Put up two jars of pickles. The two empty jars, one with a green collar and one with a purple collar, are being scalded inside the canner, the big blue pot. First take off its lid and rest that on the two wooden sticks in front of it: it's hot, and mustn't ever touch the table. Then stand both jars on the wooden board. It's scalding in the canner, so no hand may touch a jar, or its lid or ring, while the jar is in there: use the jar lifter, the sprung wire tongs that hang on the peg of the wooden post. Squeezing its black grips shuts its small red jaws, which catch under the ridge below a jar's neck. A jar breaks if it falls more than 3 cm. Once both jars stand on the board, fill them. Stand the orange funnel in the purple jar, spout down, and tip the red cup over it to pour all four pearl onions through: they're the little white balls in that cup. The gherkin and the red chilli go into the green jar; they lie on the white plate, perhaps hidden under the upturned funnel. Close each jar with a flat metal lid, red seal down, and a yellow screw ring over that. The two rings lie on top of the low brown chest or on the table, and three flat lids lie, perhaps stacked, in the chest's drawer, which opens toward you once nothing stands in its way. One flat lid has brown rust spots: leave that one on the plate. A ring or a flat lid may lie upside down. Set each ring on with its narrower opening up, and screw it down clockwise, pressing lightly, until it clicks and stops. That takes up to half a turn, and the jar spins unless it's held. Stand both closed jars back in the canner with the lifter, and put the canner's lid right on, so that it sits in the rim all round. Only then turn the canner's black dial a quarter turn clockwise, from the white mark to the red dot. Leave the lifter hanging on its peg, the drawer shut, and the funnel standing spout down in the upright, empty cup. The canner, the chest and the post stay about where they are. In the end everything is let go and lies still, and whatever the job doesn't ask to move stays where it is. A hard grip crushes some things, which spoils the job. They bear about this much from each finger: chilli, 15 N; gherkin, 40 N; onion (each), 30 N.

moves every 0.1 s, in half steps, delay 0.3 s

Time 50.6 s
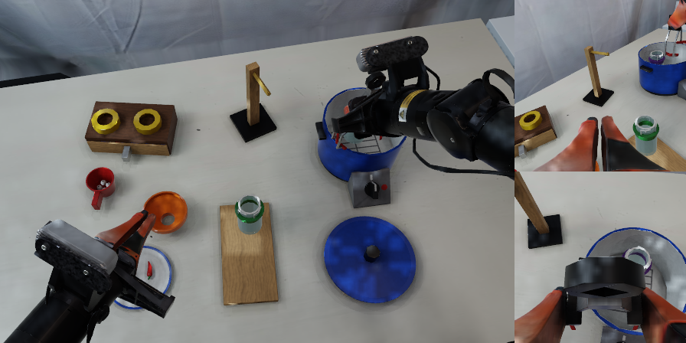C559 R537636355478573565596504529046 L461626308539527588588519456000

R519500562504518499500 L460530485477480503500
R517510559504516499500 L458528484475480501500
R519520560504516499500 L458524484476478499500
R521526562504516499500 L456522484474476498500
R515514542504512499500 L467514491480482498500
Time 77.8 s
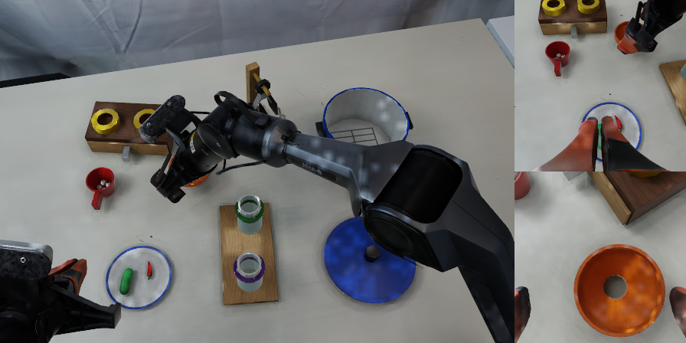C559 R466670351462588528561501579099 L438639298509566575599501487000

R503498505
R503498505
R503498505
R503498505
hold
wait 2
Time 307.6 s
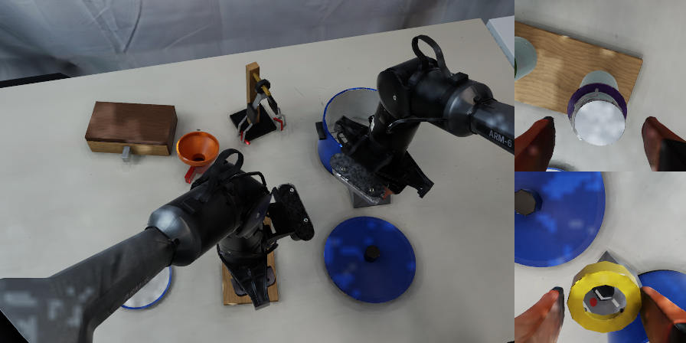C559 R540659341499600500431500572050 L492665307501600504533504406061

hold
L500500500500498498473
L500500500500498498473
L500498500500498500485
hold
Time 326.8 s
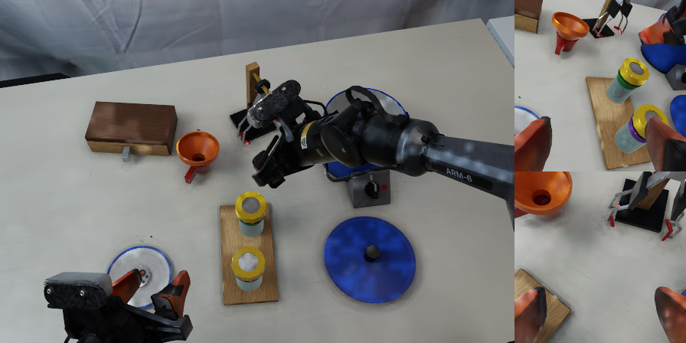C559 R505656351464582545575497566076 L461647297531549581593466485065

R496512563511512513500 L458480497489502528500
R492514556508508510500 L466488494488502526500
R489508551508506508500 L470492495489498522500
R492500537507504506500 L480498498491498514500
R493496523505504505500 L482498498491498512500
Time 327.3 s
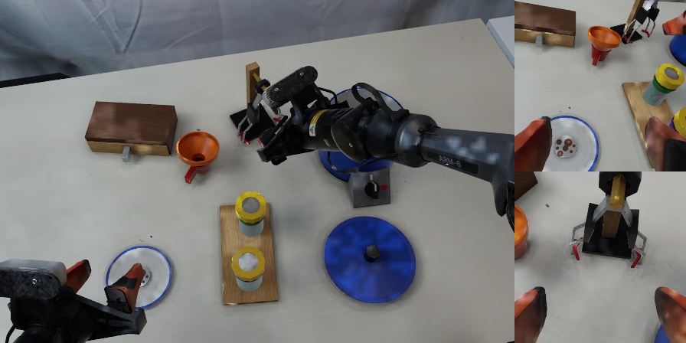C559 R507659363462574555582500557076 L447641298522554581597482486065

R496492516505502503500 L480496498491498512500
R497492512 L480496498491500514500
R498492510 L482496498489500512500
R496494509 L484496498491500512500
R498494508 L484496498491500512500
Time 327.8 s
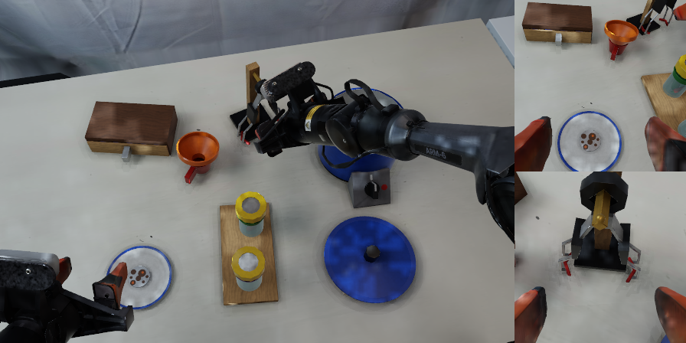C559 R506661367462572557583501555076 L442640298515560579599492487065

R499496506 L484498498491500512500
L488502499492500508500
L494506499493500505500
L498508498493500503500
L498508498494500501500
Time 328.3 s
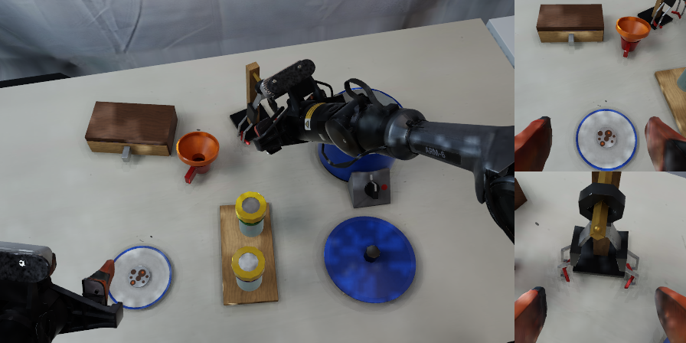C559 R506660368461571559583500555076 L439637298510563577599500488065

L498508498494500501500
L500508498
L502506500
L502504500
hold
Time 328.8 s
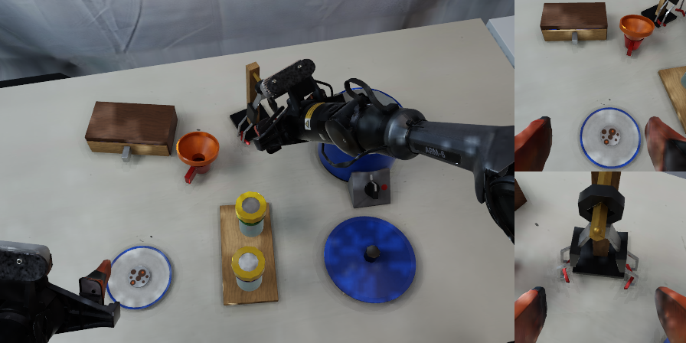C559 R506660368461571559583500555076 L438637298509564577599501488065

hold
hold
R489508514
R477512528500498500500
R478512524
R481514520
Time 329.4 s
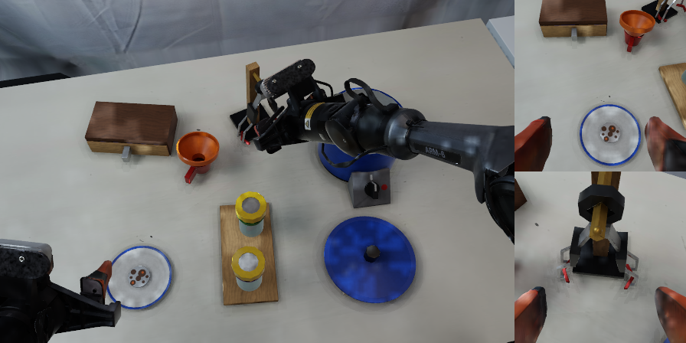C559 R505660369461571559583500555076 L438638298509565575599500488065

R483516519
R485516519
R489516514
R491514510
R492514508
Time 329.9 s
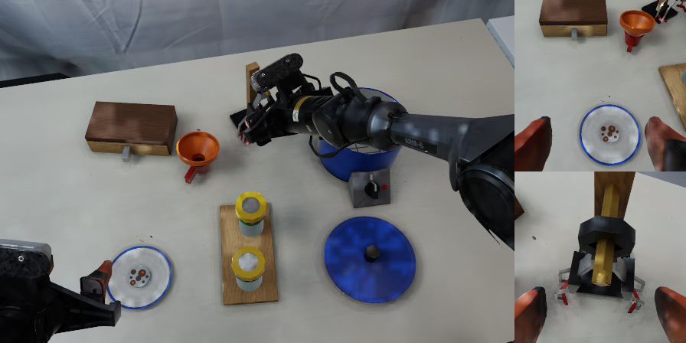C559 R501662374460570559583500556076 L438638298509565575599500488065

R494512509
R494512507
R495512505
R498510502
R500508498
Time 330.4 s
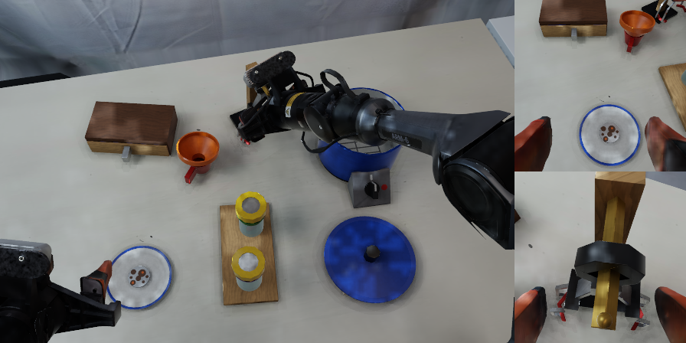C559 R499664378460570559583500556076 L438638298509565575599500488065

R501506496
R501504494
R503504495
R501504496
hold
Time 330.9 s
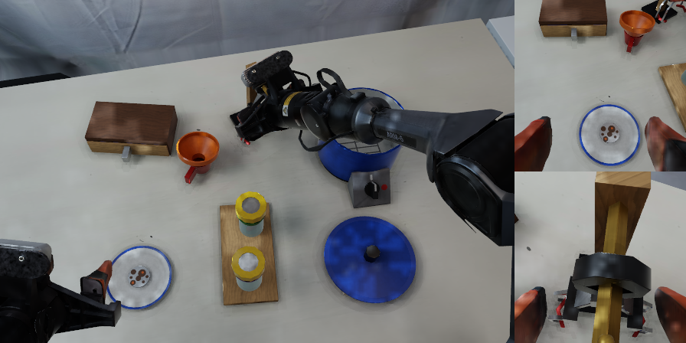C559 R498665379460570559583500556076 L438638298509565575599500488065

hold
hold
hold
R500500500500498500469
R500500500500498500469
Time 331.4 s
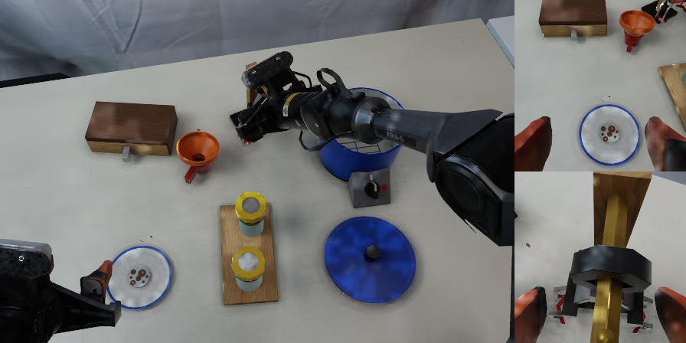C559 R498666378460571558583500556076 L438638298509565575599500488065

R500500500500500500481
hold
hold
hold
hold
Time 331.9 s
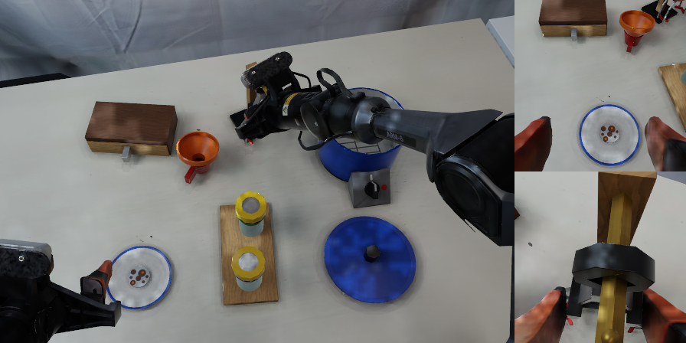C559 R498666378460571558583501556047 L438638298509565575599500488065

R500494500
R500490500
R500490500
R500490502
R500490502
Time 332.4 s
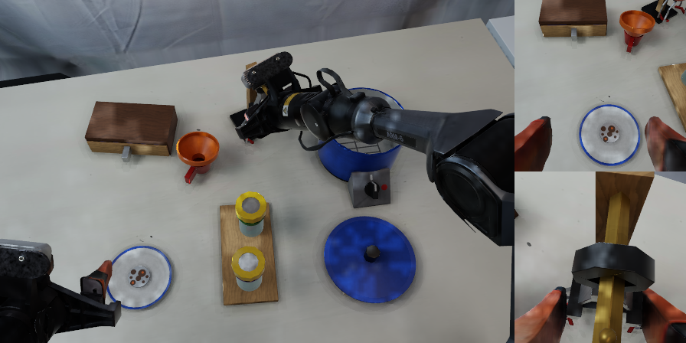C559 R498666378460571558583500556047 L438638298509565575599500488065

R500490502
R500490502
R500490502
R500490502
R500492502
R500492500
R500494500
hold
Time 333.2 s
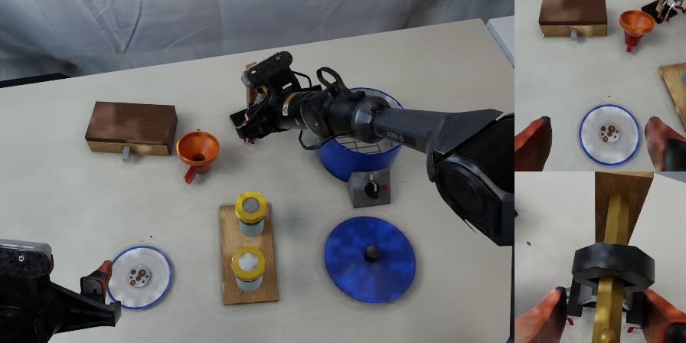C559 R498666378461572558583500556047 L438638298509565575599500488065

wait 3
R504502493
R507504485500498500500
R509504479
R509504477500496500500
R508502481
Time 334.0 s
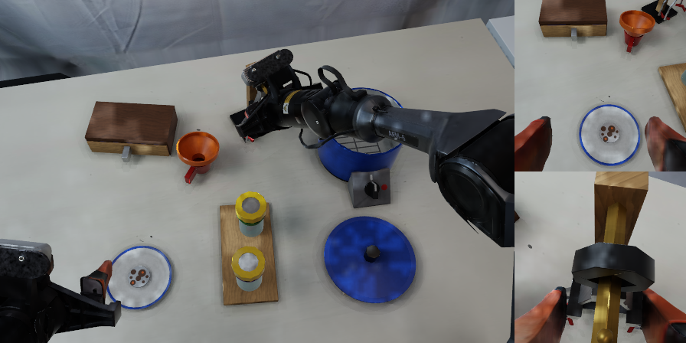C559 R499665377460571558583500556047 L438638298509565575599500488065

R506500483
R508500481502498502500
R511500478
R515498469502496502500
R519496463
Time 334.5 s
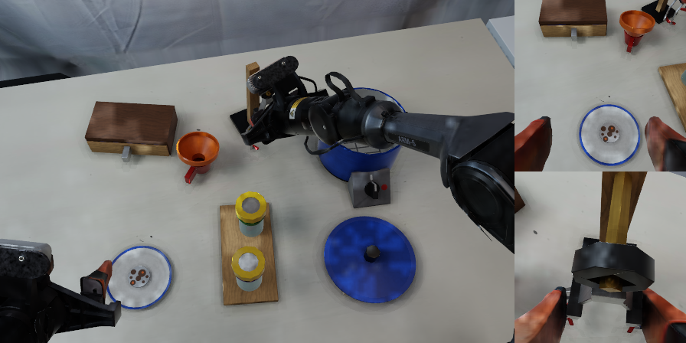C559 R501665374460572557582500558047 L438638298509565575599500488065

R516482446500494500500
R511470435500490500500
R504474448502492500500
R486460433500484500500
R476446415498476500500
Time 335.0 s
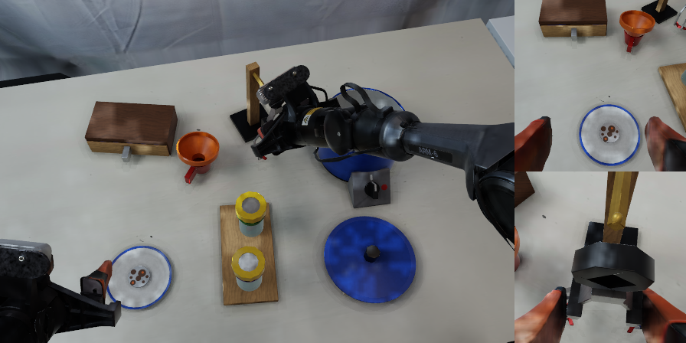C559 R504662367458571556580501560047 L438638298509565575599500488065

R468428396497468497500
R466422390497466497500
R468438396497470497500
R474456408497472495500
R479472421497476495500
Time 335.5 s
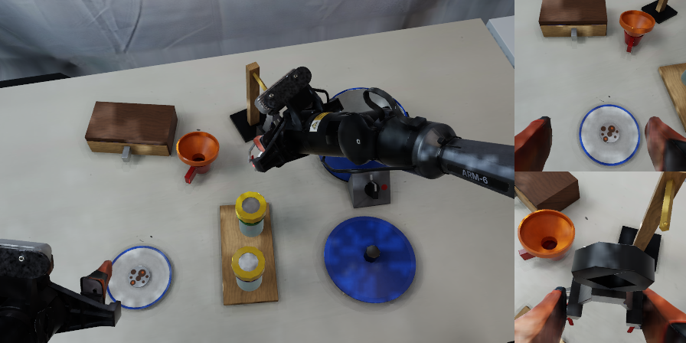C559 R501648353449570551571501570047 L438638298509565575599500488065

R485486439495482495500
R488508452497486495500
R490526463499488496500
R493534470499490496500
R491532475500492498500
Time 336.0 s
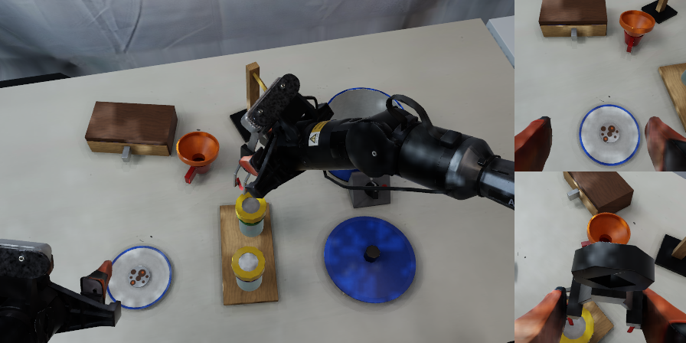C559 R496638338442570541559502581047 L438638298509565575599500488065

R490524481
R491522486500496500500
R493522486
R493522486500496500500
R493524486
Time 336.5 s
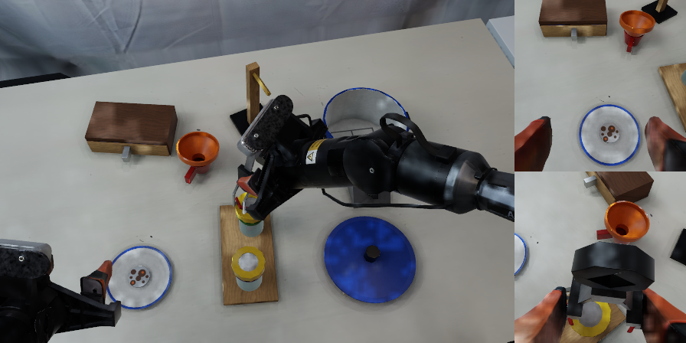C559 R495642332441572537554501584047 L438638298509565575599500488065

R494522490
R495518493
R497516497
R497514497
R497514497
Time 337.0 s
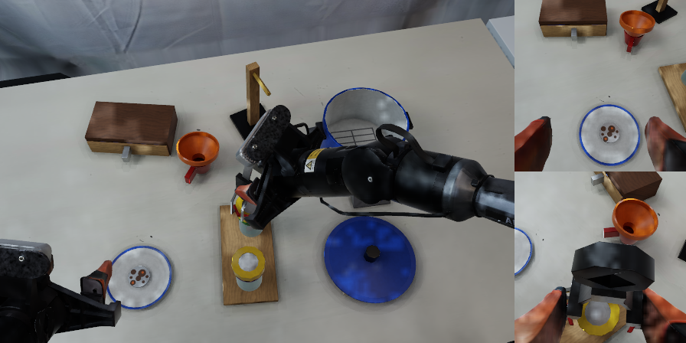C559 R494644330440571537553501585047 L438638298509565575599500488065

R497514497
R498512498
R500510498
R500506500
hold
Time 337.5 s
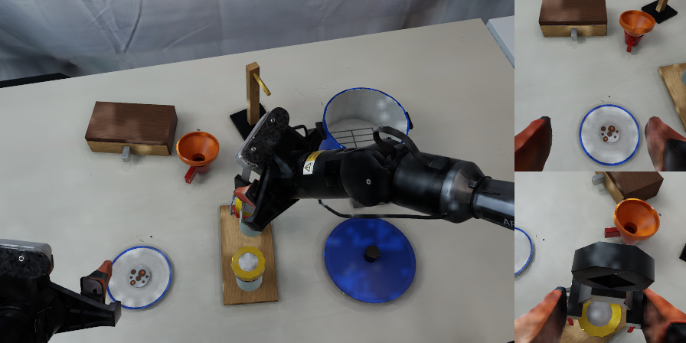C559 R494645330440571537552500585047 L438638298509565575599500488065

hold
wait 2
R498516500500498500500
R498530498
R498536498
R498532498
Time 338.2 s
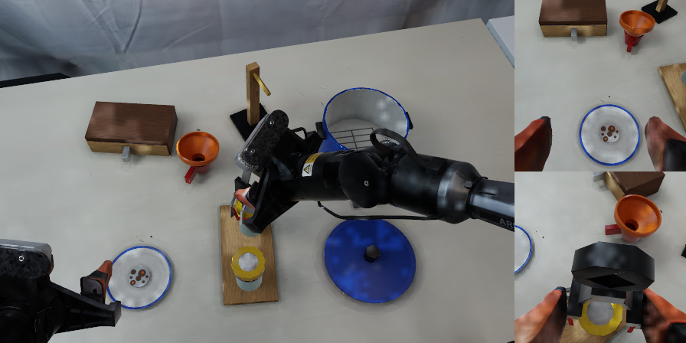C559 R494646330440572536552501585047 L438638298509565575599500488065

R498524500
R498520500
R500518500
R500518500
R500518500
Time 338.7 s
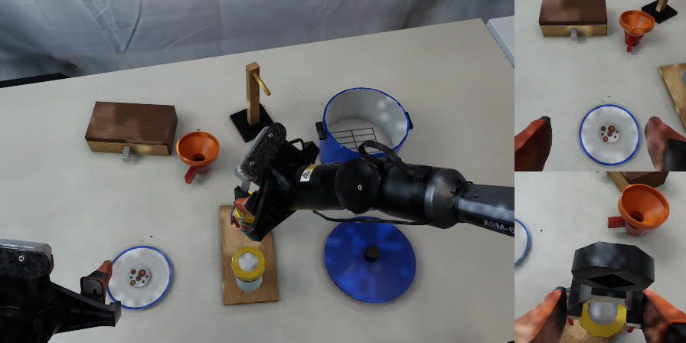C559 R494652330440572536552501585047 L438638298509565575599500488065

R500518500
R500512498
R500506498
hold
hold
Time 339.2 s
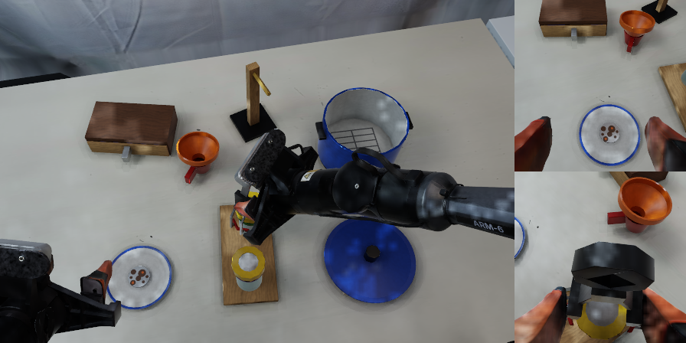C559 R494655330440571536552501585047 L438638298509565575599500488065

hold
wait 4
R500502498498498502475
R500502498498500502475
R498502498498500502486
R498502498498500502486
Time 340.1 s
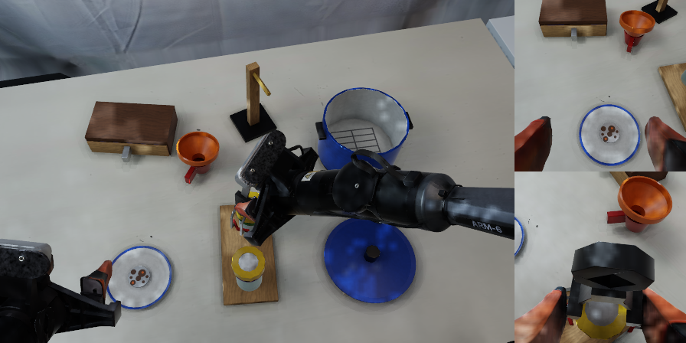C559 R494656330440571536552500585042 L438638298509565575599500488065

R500502498498500500486
hold
hold
hold
hold
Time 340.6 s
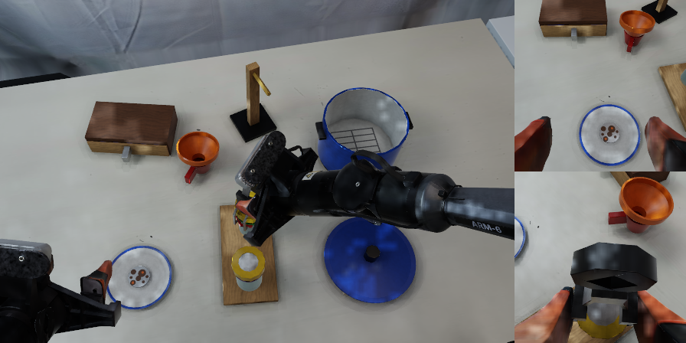C559 R493656330439571536552501585037 L438638298509565575599500488065

R502476500
R502450500
R523422524500512500490
R544392551505524503490
R555390572509532506490
